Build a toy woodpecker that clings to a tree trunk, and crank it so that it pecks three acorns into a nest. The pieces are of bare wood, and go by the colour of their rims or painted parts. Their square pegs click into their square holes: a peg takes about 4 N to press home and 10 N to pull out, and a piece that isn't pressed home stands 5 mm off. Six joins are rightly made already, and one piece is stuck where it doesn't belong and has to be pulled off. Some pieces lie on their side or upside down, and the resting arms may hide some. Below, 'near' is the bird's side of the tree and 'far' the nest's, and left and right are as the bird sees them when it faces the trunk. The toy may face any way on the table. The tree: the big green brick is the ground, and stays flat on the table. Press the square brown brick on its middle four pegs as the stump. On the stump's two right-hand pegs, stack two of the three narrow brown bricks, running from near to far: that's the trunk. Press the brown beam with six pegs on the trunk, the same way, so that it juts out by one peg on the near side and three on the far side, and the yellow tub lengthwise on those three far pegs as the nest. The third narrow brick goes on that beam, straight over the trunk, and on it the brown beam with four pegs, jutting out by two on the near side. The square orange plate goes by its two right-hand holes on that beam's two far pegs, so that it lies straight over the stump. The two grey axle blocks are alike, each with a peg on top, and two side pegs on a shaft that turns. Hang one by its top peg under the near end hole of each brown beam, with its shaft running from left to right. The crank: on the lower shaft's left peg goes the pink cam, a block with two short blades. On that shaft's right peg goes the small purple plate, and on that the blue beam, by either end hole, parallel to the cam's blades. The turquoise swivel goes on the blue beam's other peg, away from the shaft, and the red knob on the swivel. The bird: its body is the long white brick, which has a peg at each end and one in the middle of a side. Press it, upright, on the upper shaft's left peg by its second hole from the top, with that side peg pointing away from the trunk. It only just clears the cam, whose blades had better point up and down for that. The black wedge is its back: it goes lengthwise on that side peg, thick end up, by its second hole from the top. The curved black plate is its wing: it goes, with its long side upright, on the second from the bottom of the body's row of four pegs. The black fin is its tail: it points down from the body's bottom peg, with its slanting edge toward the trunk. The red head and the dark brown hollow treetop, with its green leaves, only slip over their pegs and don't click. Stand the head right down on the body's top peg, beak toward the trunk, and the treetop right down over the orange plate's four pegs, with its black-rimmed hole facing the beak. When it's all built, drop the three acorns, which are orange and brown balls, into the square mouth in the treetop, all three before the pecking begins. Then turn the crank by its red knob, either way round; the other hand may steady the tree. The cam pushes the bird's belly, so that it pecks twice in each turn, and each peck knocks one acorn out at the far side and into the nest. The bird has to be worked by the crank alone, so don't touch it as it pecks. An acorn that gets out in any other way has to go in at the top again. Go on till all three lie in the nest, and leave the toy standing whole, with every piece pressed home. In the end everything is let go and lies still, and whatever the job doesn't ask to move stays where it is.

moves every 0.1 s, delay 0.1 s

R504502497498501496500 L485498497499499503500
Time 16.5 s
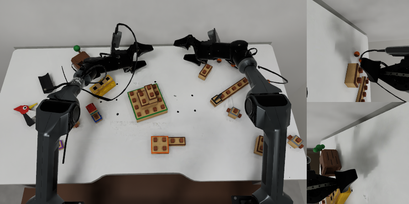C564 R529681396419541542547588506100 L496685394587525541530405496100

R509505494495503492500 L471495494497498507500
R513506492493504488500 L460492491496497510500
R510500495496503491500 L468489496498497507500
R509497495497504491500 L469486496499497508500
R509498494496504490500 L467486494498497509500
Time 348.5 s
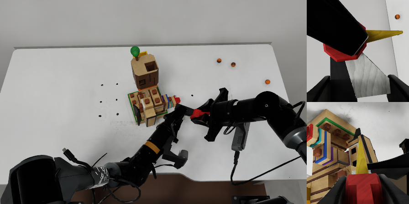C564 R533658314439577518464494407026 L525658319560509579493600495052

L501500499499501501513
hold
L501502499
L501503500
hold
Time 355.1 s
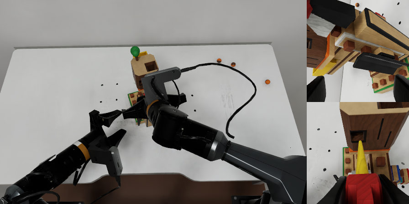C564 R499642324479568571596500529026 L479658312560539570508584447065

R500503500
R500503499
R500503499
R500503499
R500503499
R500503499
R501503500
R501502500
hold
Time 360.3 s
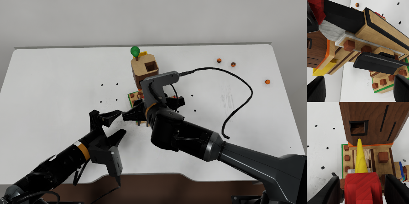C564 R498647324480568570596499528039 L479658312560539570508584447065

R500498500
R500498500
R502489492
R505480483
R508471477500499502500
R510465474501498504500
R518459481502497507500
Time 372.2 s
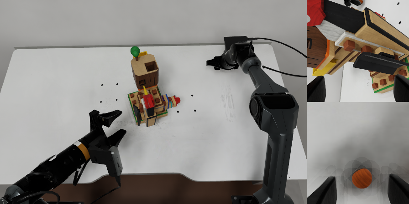C564 R575703393499589545600499506046 L479658312560539570508584447065

R500472512508500500500
R500477515508500500500
R500479516508500500500
R500479517509501500500
R500478516509501500500
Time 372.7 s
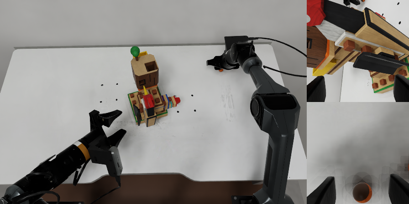C564 R575703393499589545600499505047 L479658312560539570508584447065

R500475516509501501500
R501473516509500500500
R501472516510500500500
R500472516509501500500
R500472516509500500500
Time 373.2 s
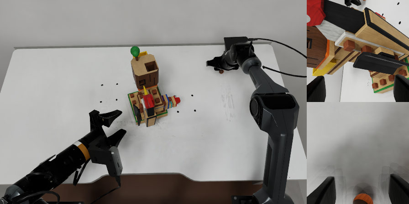C564 R575704393499589545600499505047 L479658312560539570508584447065

R500474514509501500500
R501480510507500500500
R500487506504500500500
R500495502
hold
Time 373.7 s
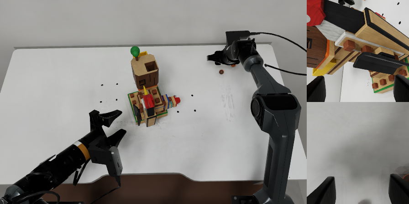C564 R574698397499586552600499505047 L479658312560539570508584447065

hold
hold
R501497489497500500500
R501493479494500500500
R502492472491500500500
R501494469489500500500
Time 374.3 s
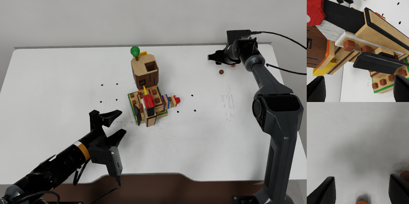C564 R575695395499586551600499505047 L479658312560539570508584447065

R501497470488500500500
R500500472489500500500
R500502477491500500500
R500508482492500500500
R500512485493500500500
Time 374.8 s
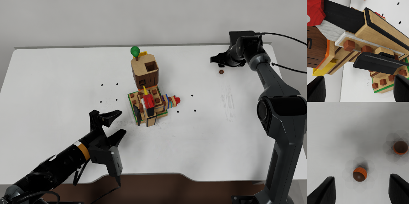C564 R575691387499591542600499505047 L479658312560539570508584447065

R500514486493500500500
R500515490494500500500
R500515493495500500500
R499517495496500500500
R499518496496500500500
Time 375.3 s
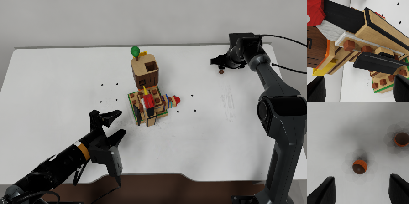C564 R575692385499592539600499505047 L479658312560539570508584447065

R499517496496500500500
R500514497
R500511497
R500509497
R500508497
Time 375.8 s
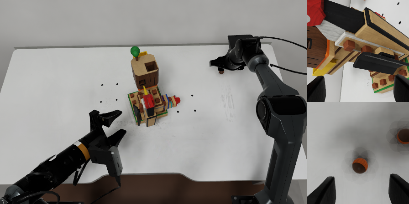C564 R575695384499593537600499505047 L479658312560539570508584447065

R500508497
R500507498
R500506498
R500503498
hold
hold
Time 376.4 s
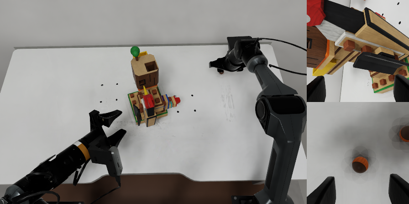C564 R575697384499593536600499505047 L479658312560539570508584447065

hold
R499508502
R499515504
R499515505
R500513507
R500509510503500500500
R500508512504500500500
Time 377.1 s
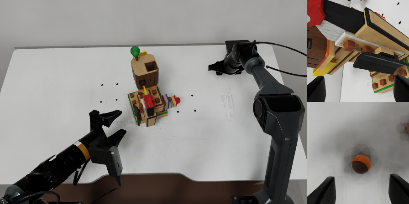C564 R575703384499594533600499506047 L479658312560539570508584447065

R500505510504500500500
R500504509503500500500
R500503509
R500505509
R500506509
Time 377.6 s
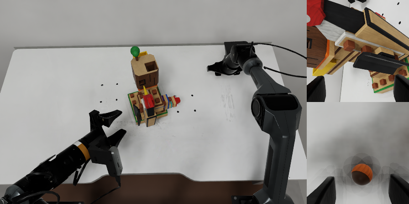C564 R575706385499594534600499506047 L479658312560539570508584447065

R500505508
R500502508503500500466
R500499507503500500466
R500497507503500500480
R500497506503500500500
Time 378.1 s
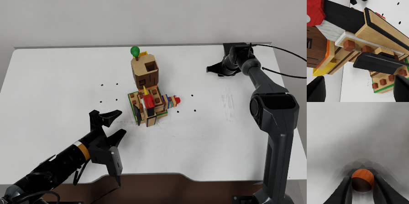C564 R575708386499594533600499506018 L479658312560539570508584447065

R500497506
R500498505
R500498503502500500506
hold
hold
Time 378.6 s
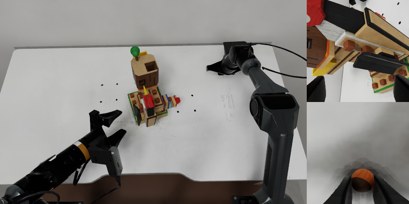C564 R575708387499593536600499505018 L479658312560539570508584447065

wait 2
R499485498
R499469498501500500500
R490451493502499500500
R482437489505498500500
R471434484505497499500
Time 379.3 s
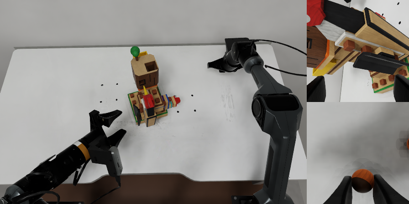C564 R574699387499592538600499505018 L479658312560539570508584447065

R465439478504496499500
R462446474503495499500
R462449472503495499500
R462450472504495499500
R461450472504495500500
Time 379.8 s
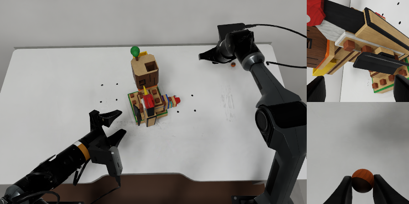C564 R559674381497588547599497512018 L479658312560539570508584447065

R460451471504494500500
R459453471505494500500
R458454470505494501500
R457454470505494501500
R456455470506494502500
